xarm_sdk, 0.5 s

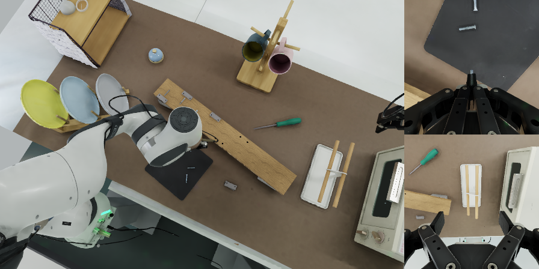R 565 -369 381, -5 -5 -100, 0 -100 5, 88. L 381 130 70, 1 0 -100, -31 95 0, 3. Camera 228 16 979, 23 10 -97, 41 -91 0
right.set_servo_cartesian([565.1, -369.4, 381.0, 177.4, 3.0, -0.2])
right.set_gripper_position(850)
left.set_servo_cartesian([380.9, 129.9, 69.6, -179.8, 0.5, -162.2])
left.set_gripper_position(29)

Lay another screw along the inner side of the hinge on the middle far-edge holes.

left.set_servo_cartesian([452.7, 113.3, 100.7, -180.2, 0.2, -180.1])
left.set_gripper_position(0)
